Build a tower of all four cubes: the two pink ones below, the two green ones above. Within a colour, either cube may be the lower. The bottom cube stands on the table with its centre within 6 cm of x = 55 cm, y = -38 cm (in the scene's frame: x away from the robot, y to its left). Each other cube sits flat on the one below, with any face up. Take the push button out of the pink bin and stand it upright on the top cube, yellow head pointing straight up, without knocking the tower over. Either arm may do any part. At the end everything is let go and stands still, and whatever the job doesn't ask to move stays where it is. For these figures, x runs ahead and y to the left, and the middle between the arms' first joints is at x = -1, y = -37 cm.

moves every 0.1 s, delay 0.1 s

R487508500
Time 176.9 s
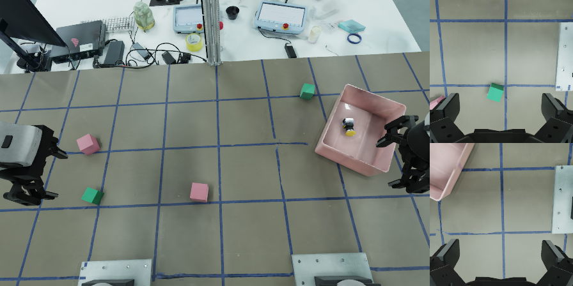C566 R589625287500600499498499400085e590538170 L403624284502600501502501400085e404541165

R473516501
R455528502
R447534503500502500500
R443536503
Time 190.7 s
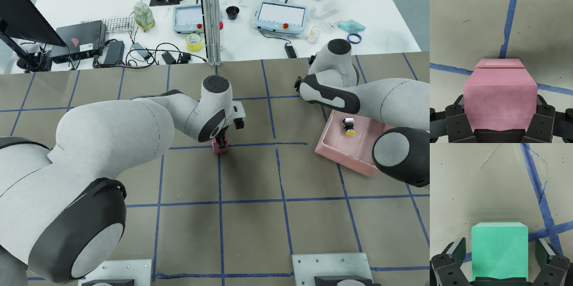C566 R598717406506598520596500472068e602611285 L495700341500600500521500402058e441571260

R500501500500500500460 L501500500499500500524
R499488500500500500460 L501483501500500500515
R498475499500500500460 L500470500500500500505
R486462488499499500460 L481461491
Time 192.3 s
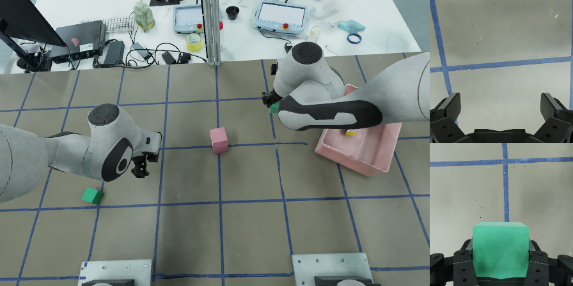C566 R548685367501598520600500499043e592561267 L427692313500600499492499400080e412542241

R458484463500492500490 L440506475501508500500
R458484464500493500490 L441506473501508500500
R457485463500493501490 L441505474500508500500
R457486463500493501490 L439507474500508500500
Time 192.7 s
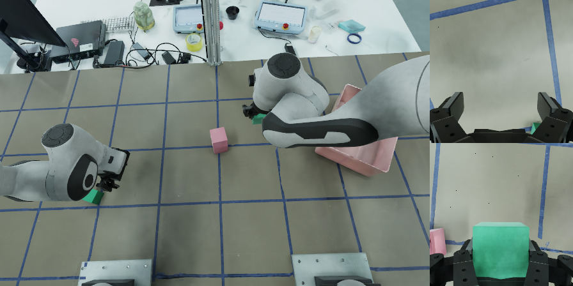C566 R529678352498598520599499510043e586553260 L402695302500600500480500402077e403540238

R458487463500493500490 L440508475500508500500
R459492465500494500490 L446515475501506499500
R461497466499496500490 L448520478501504499500
R475507477 L466525486
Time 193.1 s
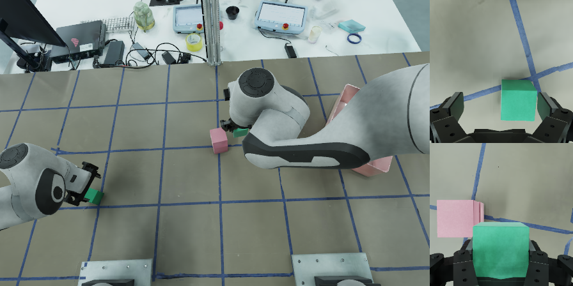C566 R511674337496598520598500520043e580549255 L377699292500600500470500405077e394541238

R485514487 L483525493
R496511497 L499514501
R498505500 L500504501
R500498501 L499497500
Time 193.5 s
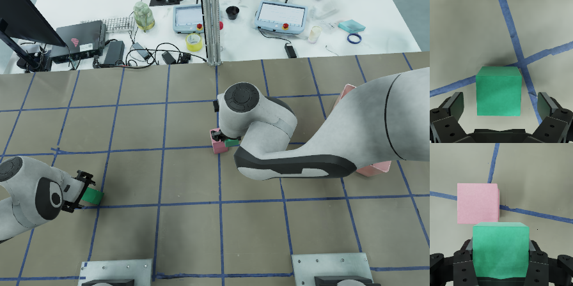C566 R505678332496598519598500521043e577550256 L370707289500600500469500405077e387546245

L500498499
hold
hold
hold
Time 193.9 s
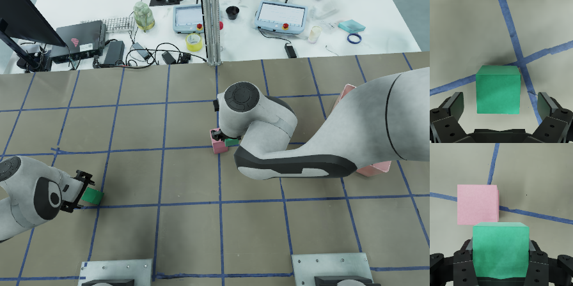C566 R505677332496598520598500521043e577550256 L370707289501600500469500405077e387546245

hold
R491501509 L501507501500501500500
R482503517 L503513502
R474510525 L503521502500501500500
R474516526501501499490 L501522502
R484520517 L499518501
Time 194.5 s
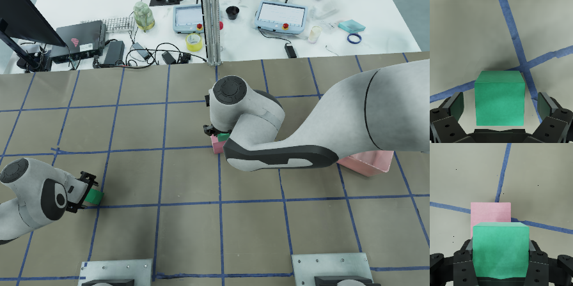C566 R498680338496598520598500521043e574555261 L371712289501600500467500405077e386550249

R494520508 L499513501
R501515501 L499506501
R500510502 L500502501
R499505501
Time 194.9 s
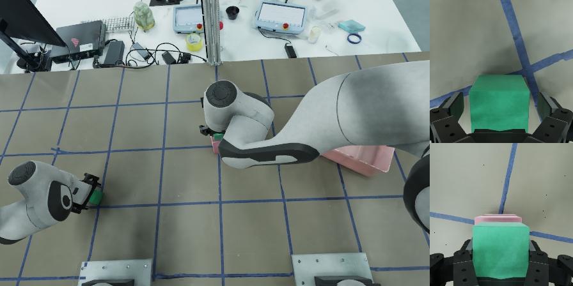C566 R495687341496598520598499520043e571561265 L370717289501600500467500405077e384554253

R498502502
R500501502
hold
hold
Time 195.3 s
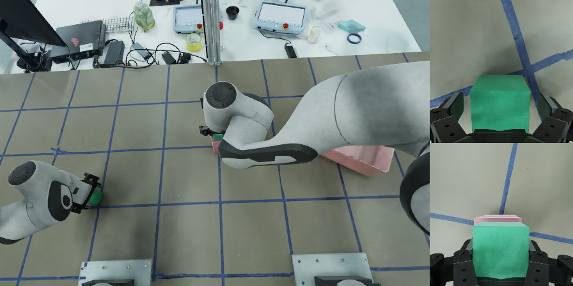C566 R495687341496598521598499520043e570562266 L371717289501600500467500405077e384554253

hold
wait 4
R500500500500500500540 L500500500500500500460
R500500500500500500540 L500500500500500500460
R500499500500500500540 L500501500500500500460
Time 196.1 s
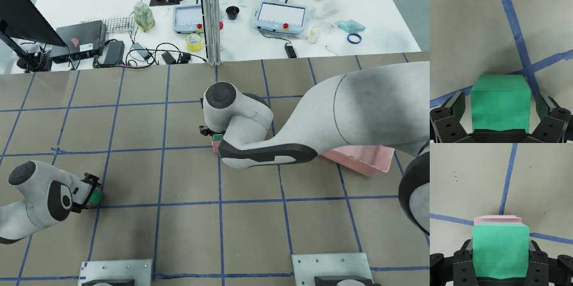C566 R495688342497598521598499520047e570562266 L371717289501600500467500405069e384554253

R499498500500500500534 L500501500500500500460
R499483500500500500525 L501487500500500500460
R500468499499500500515 L502473501500500500460
R517454500499500500506 L518459507499500500460
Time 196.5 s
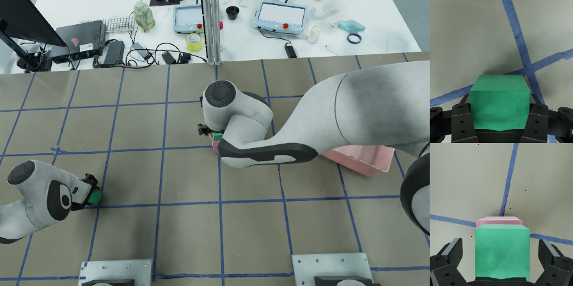C566 R495684342496598521598499520082e571560264 L371714290501600500467501405044e386552251

R534452501 L534456512499499500460
R556473505498501500500 L549465518500496500490
R565492506496502500500 L551472519500492500490
R567509506496503500500 L550479519499491501490
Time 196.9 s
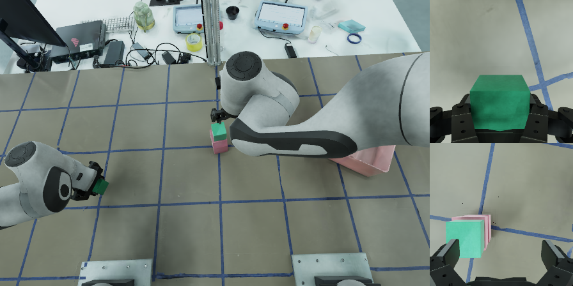C566 R511669345498598520598499518085e580550256 L386698296501600500472500404044e397541238

R564510507497503501500 L552480522499492501490
R563509506497503500500 L553481523500492500490
R563509506496503500500 L552483522500492500490
R565511507496504500500 L553483522500492500490
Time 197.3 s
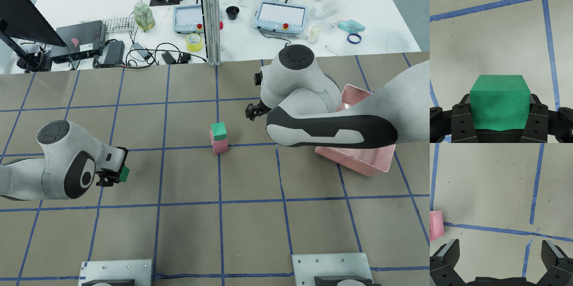C566 R540673349499599515599499512085e590548255 L408690306500600500484500401044e406539234

R564511507497504501500 L555482522500492500490
R563511508497503501480 L554482522500492500490
R563512508496503500480 L552483522499492500490
R563512509496503500484 L553484523499492500490
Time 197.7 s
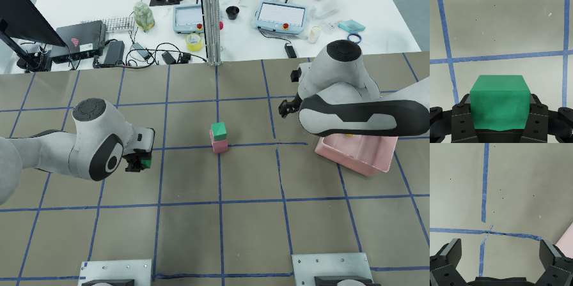C566 R568678352500599510600499506076e599549255 L431682315500600501496501400044e412539234

R562511510497503501493 L554484524499492500490
R563510509497503501500 L554484523500492500490
R564511509496503500500 L554484523500492500490
R562511510496503500500 L554484523499492501490
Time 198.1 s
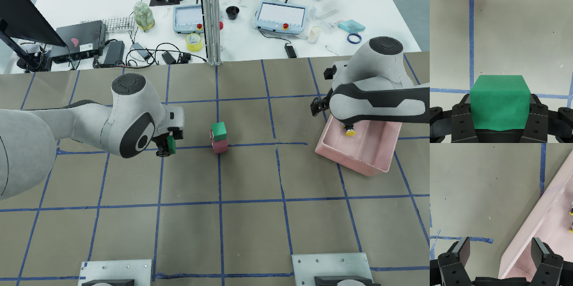C566 R597683356501600505600499500064e609554258 L454675325501600501509501400044e418542238

R562511511496504501500 L554484523499492501490
R561511509497503501500 L552484523499494500490
R560510510497502501500 L549485521500496500490
R544508508 L536489516
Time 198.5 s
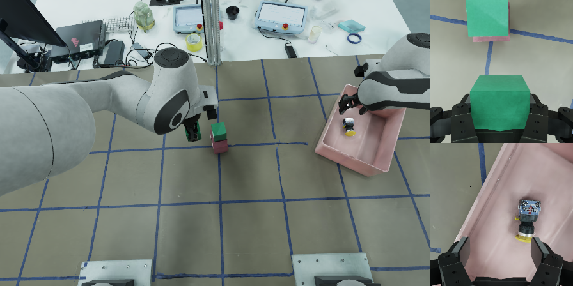C566 R624688360501600501600499495064e618561261 L476668334500600500519500402044e425547244

R531505506 L527492512
R511501503 L512497505
L504499502
R497499499
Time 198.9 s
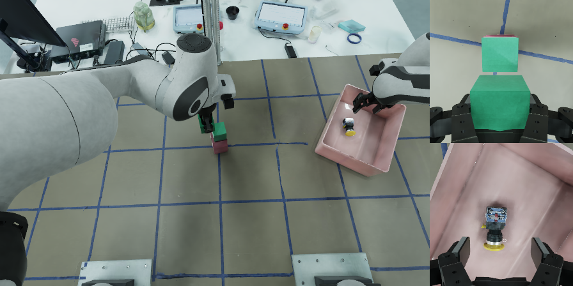C566 R636690362501600500600499494064e622565263 L485665339500600500520500402044e429551247

R498499499 L501500498
hold
hold
hold
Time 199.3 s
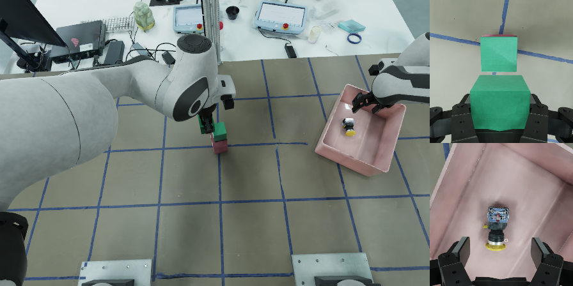C566 R635690362500600499600500494064e622566263 L486665338500600500520500402044e429551248

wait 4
R499513502500503500500 L510503503
R499526504500505500500 L520505506
R499543507501506500500 L527514509
R500550508501506499500 L525520509
R501546505500503499500 L512520507
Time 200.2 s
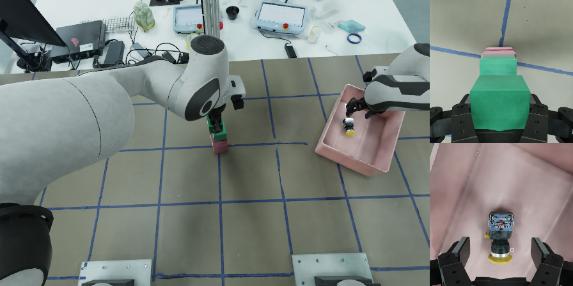C566 R634703363499600500599501487064e623572267 L494669340500600500520500402044e432555250

R501540503 L503515504
R502525503 L498509501
R502516503 L499508501
R501506503 L500505502
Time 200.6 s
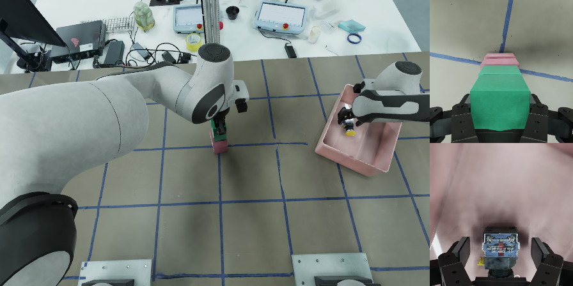C566 R634717363499600499599501486064e624582272 L495674341500600500520500402044e435558253

R501502502 L500503502
L500501501
L500502501
L500502501
hold
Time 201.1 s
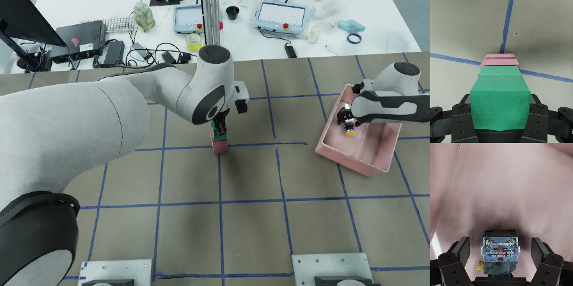C566 R634718364499600499599501486064e624583272 L496675341500600500520500402044e435559253

hold
hold
hold
hold
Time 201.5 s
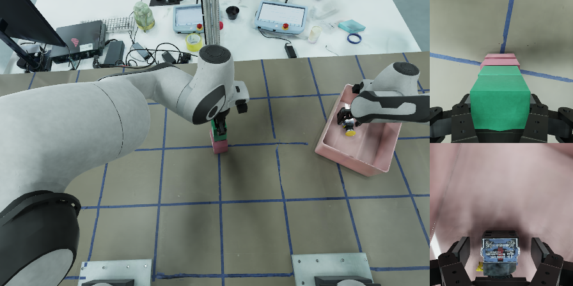C566 R634718364500600499599500486064e624583272 L496675341500600500520500402044e435559254

hold
R500500500500500500460 L500501500500500500540
R500499500500500500460 L500500500500500500540
R500500500500500500460 L500500500500500500540
R500500500500500500460 L500498501500500500533
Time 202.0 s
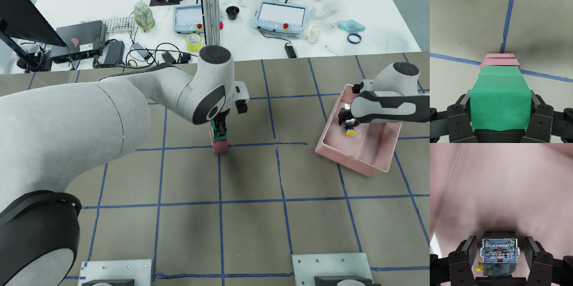C566 R634718364500600500599500486046e623583272 L496676341500600500520500402056e435559253

R500484500500500500460 L500484501500500500524
R499469499500500500469 L499472500500500500515
R496444498500500500469 L485459494500500500505
R493433496500500501469 L472456488
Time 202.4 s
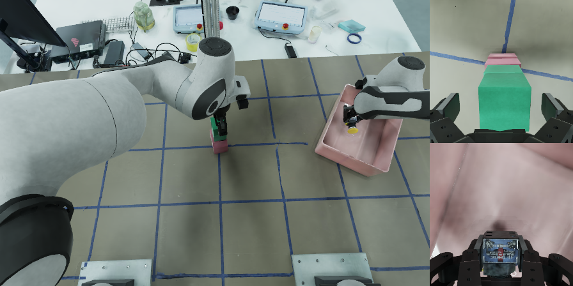C566 R635709365501600500599499486031e622578270 L495668342500600501520501402085e433556251

R478436493499504501490 L453469482
R467443490499508501490 L445481479
R449457489497515501490 L442493478
R441465487496521502490 L443493478
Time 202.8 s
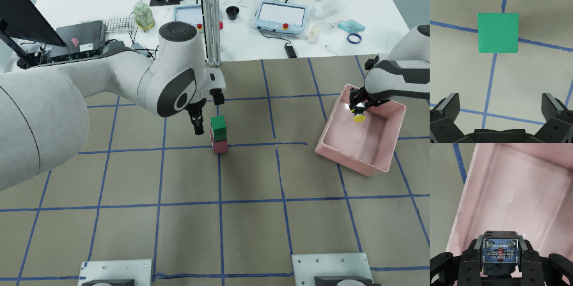C566 R624683363500600499597500476031e616561262 L476656336499600500520500402085e423545240

R436478487493523503490 L443492478
R435485486492523504490 L443493478
R435488487489522507490 L445494479
R434487488488521509490 L448495480
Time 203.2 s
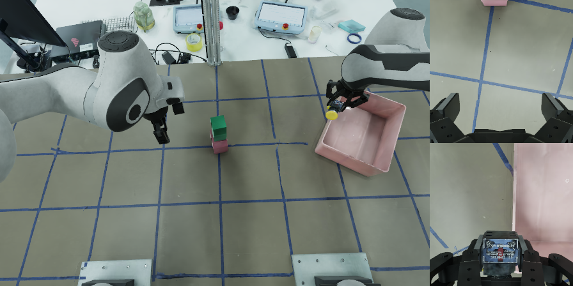C566 R597674357493599489583500444031e606554260 L451654328499600500520500402085e414537228

R435485488486520513490 L461495484
R434487489486520515490 L473496488
R434488489485519519490 L491499494
R433487489485518522490 L498500497
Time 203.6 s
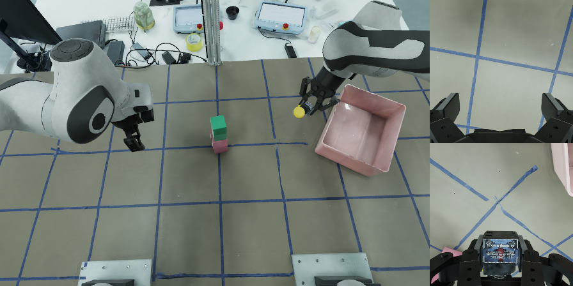C566 R568669352469592475562500421031e602556262 L436652322500600500520500402085e409534220

R435486490486517525490
R438486490487516526490
R440487489488515528490
R441487489489514529490
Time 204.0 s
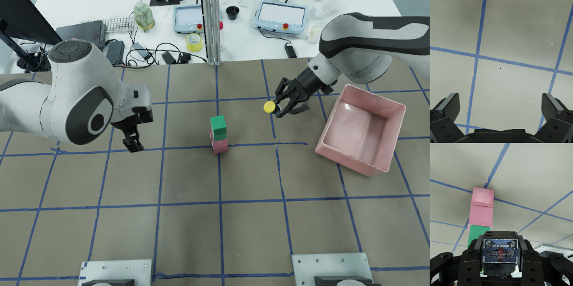C566 R540663348432567470540500408031e605561265 L436652322500600500520501402085e409534220

R445488491491512530490
R448488492492510531490
R446487493493508529490
R444487492495506526490
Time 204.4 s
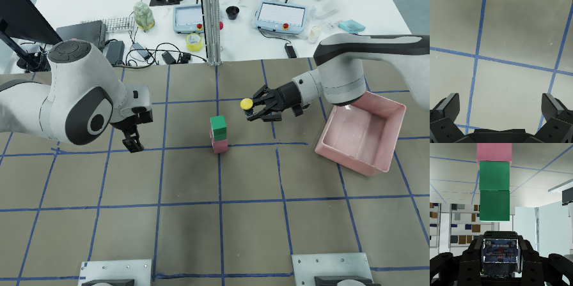C566 R516658344407527477524499403031e610569270 L436652322500600500520500402085e409534220

R453488493498503514490
R465492496500502504490
R485492499
R497495499
